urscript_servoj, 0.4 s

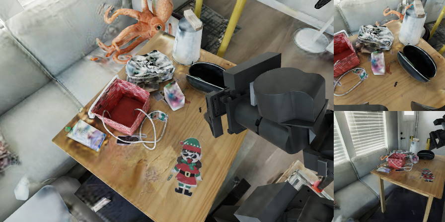R joints 7 64 48 -23 17 12, 319 1 153, 78 -19 -59, -23 -97 1, 74. Camera 255 230 545, 34 -30 -89, -65 -76 1
servoj([0.1276, 1.1126, 0.8364, -0.3938, 0.2896, 0.2104])
rq_move(2)

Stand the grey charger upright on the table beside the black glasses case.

servoj([0.1306, 1.0976, 0.8353, -0.3645, 0.3034, 0.2121])
rq_move(0)
